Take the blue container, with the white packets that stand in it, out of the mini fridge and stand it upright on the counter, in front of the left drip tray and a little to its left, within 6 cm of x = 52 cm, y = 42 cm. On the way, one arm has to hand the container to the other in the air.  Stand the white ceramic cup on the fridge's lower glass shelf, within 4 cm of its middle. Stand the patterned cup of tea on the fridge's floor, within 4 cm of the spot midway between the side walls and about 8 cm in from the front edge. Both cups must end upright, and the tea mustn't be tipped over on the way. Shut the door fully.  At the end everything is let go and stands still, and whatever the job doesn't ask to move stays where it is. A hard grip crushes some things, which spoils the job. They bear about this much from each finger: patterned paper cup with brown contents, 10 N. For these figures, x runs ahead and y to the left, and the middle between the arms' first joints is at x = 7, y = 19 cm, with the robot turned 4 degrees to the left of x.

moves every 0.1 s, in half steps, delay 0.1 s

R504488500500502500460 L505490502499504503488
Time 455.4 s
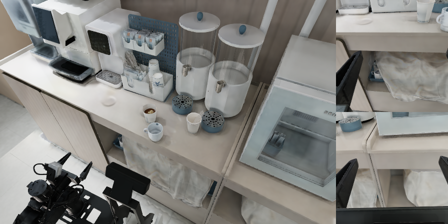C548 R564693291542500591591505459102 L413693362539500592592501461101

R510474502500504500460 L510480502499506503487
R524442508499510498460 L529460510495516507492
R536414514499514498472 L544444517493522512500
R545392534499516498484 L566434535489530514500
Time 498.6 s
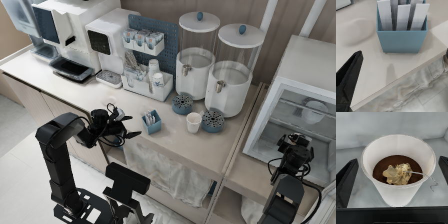C548 R640691380560517578579500439101 L464702413581534547550500414100

hold
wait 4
R493498490
R485494478
R463484451
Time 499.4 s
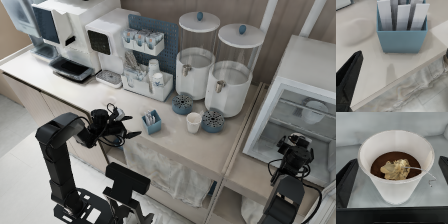C548 R639693378560519578579500439101 L464702413581534547550500414100

R445468431
R424444417503498496460
R413428416505496496460
R404410420508494494460
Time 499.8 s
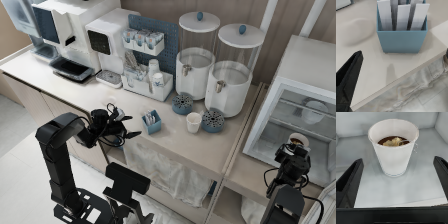C548 R629687365560518578579500439078 L464702413581534547550500414100

R400406426508492494460
R397416421508490494460
R398424414508490494461
R397442406508490494476
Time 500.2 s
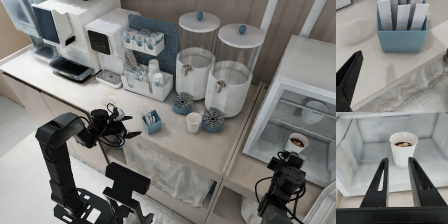C548 R611670349556512582582501443016 L464702413581534547550500414100

R395452402508490494494
R396474395508490494500
R400484389508490494500
R416498376507496497500
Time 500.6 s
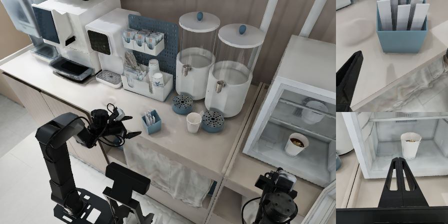C548 R591662330551505586586501449000 L464702413581534547550500414100

R431500367509502496500
R448504361507514497500
R461506359503522496500
R484506370503538496500
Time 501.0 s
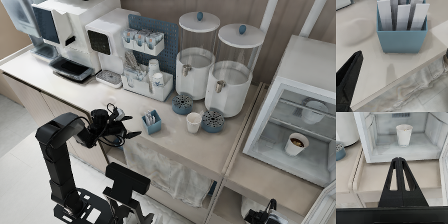C548 R578665302556503582582500443000 L464702413581534547550500414100

R505500378505552496500
R533502393502570499500
R546498407502574499500
R547496408500576500500
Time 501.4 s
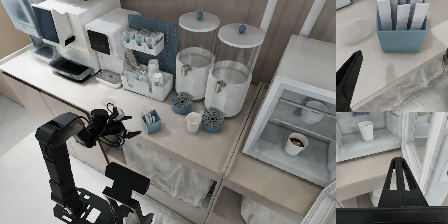C548 R581665283581501558558501419000 L464702413581534547550500414100

R537496407499574498500
R524496411499568498500
R513496421499558498500
R504496445499540498500
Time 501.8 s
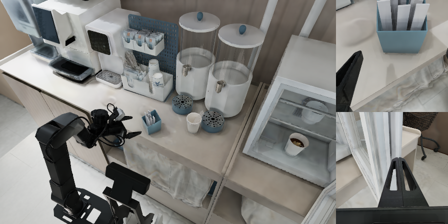C548 R588665264599501510510501401000 L464702413581534547550500414100

R500496467499526498500
R499496485499512498500
R500498491500506500500
hold
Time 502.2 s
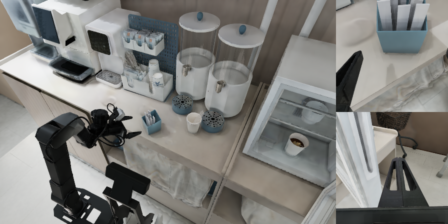C548 R588665259600501499499501400000 L464702413581534547550500414100

hold
hold
hold
hold
hold
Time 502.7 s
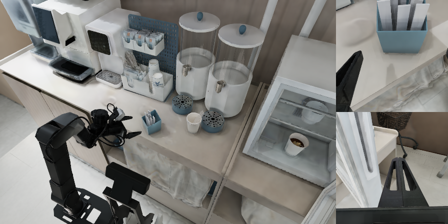C548 R588665259600501499499501400000 L464702413581534547550500414100

R511498499
R524496499
R551496500
R572504498501502502500
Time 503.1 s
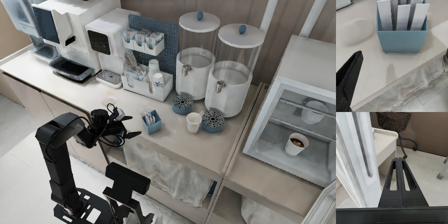C548 R591663259600499499499500400000 L464702413581534547550500414100

R563510507499496503500
R544514521499488503500
R511506532500482500500
R494504543500476500500
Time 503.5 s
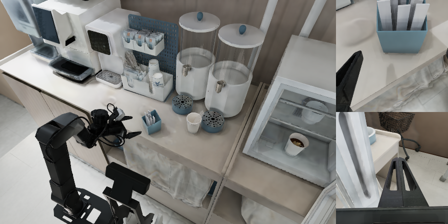C548 R601664262600500505505500400000 L464702413581534547550500414100

R481500549500472500500
R478500551500470500500
R465500575500452500500
R456500592500440500500
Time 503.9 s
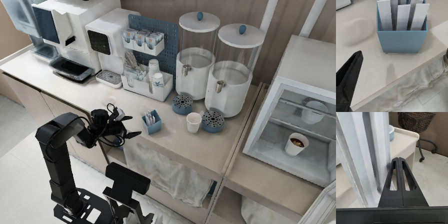C548 R598665271598500522522500402000 L464702413581534547550500414100

R449498611500430500500
R446496622500424500500
R445498635500422500500
R453500632500430500500
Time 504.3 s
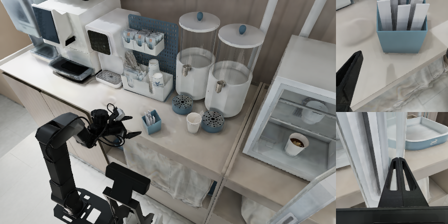C548 R588664292578500563563501422000 L464702413581534547550500414100

R457504636498438501500
R465506635496450502500
R471508638496460502500
R478508639498466501500
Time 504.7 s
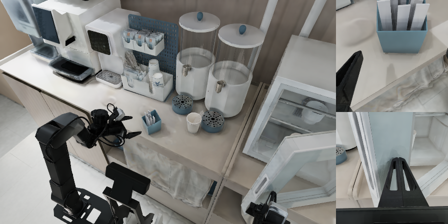C548 R580663320546499589589500454000 L464702413581534547550500414100

R492508639498476501500
R501506640498482501500
R511506637498488501500
R522504634499492503500
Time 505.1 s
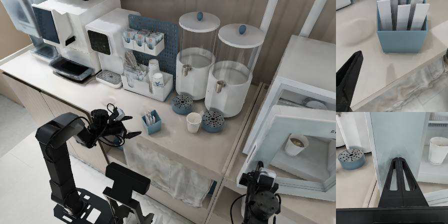C548 R580664346534500594594499466000 L464702413581534547550500414100

R525502608
R524502586
R517498554
R511494537
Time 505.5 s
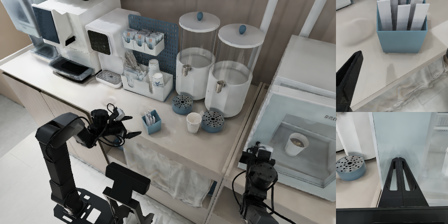C548 R585665362533501594594500467000 L464702413581534547550500414100

R510496526
R512496525
R510500522
R508500516
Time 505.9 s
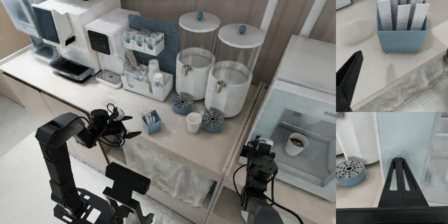C548 R586665368532500595595500468000 L464702413581534547550500414100

R506500508
R504498503
R504500503
R505500502
R505500502
R504498503
R504500503
R505500502
R499500489
R494500474
R482500440
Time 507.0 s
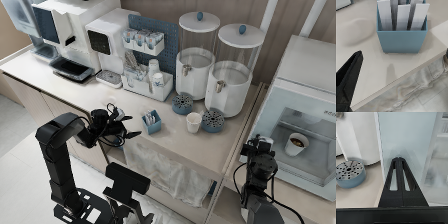C548 R586665368532501595595500468000 L464702413581534547550500414100

R473494413
R476494423
R483496446
R492502475
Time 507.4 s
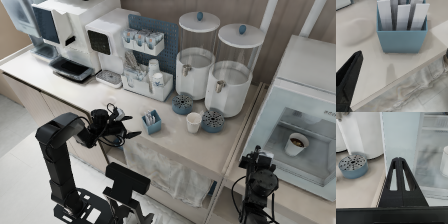C548 R582664354532500595595500468000 L464702413581534547550500414100

R499502489
hold
hold
hold
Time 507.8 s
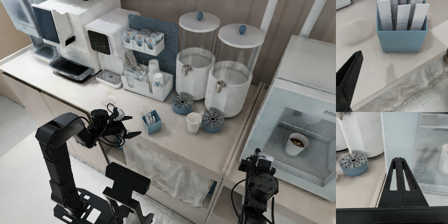C548 R581664353532500595595500468000 L464702413581534547550500414100

hold
hold
hold
hold
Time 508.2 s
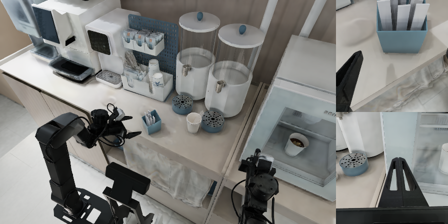C548 R581664353532500595595500468000 L464702413581534547550500414100

hold
hold
hold
hold
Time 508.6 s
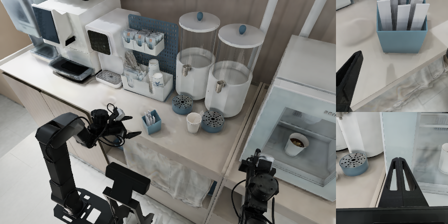C548 R581664353532500595595500468000 L464702413581534547550500414100

hold
hold
hold
hold
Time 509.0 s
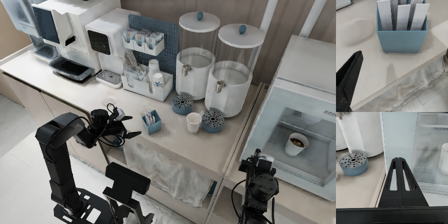C548 R581664353532500595595500468000 L464702413581534547550500414100

done
